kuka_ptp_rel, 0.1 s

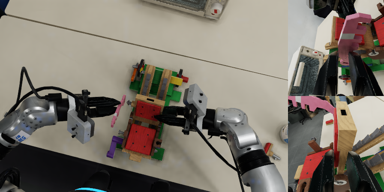R joints -85 -70 84 8 96 9 64, 278 -47 159, -7 97 -23, 91 -3 -42, 14. L joints -36 81 -14 -28 -32 -4 -39, 265 55 199, 35 -88 -33, -65 3 -76, 13. Camera 143 -40 808, 25 6 -97, 23 -97 0

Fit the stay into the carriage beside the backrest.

R: GRIP(0.0)
L: PTP_REL {A1 -0.06, A2 -0.02, A3 -0.12, A4 -0.26, A5 -0.10, A6 0.15, A7 0.24}
L: GRIP(0.0)
